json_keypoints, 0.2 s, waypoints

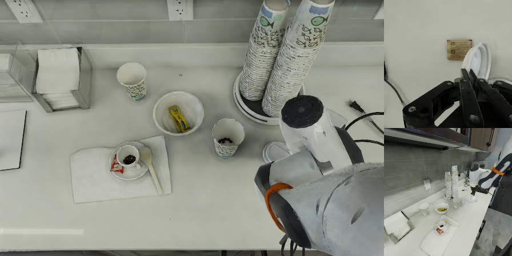R 514 -112 110, 5 -39 -92, -16 91 -39, 7. Camera 204 157 893, 44 7 -89, 14 -99 -1
{"arm": {"points": [507.1, -65.1, 220.4, 515.7, -123.8, 115.2, 511.4, -99.3, 104.7]}}

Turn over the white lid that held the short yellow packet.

{"arm": {"points": [487.6, -28.1, 217.9, 499.4, -108.0, 128.6, 497.1, -91.9, 116.2]}}
